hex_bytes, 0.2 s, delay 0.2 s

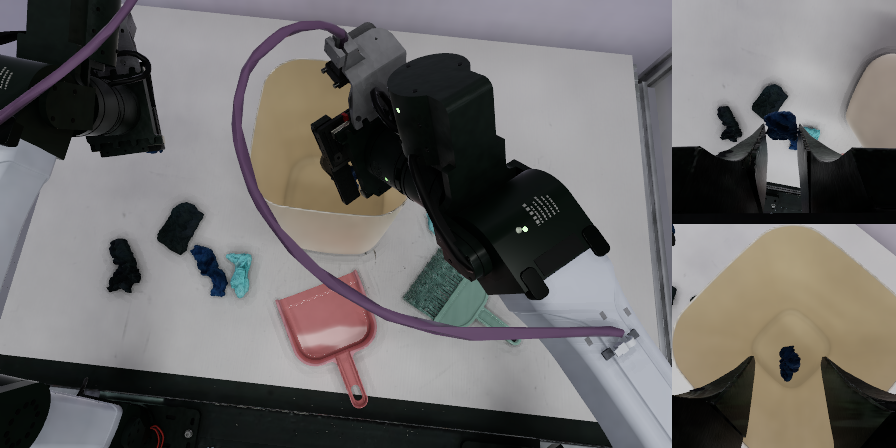R 23 462 227, -51 57 65, 80 2 60, 60. L -241 522 265, -7 88 47, 99 1 14, 28. Camera 746, 1 96 28, 100 -2 0

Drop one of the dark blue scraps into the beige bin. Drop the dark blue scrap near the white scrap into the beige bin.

8118207A17D68098656FB8609057067C38F080CC2F
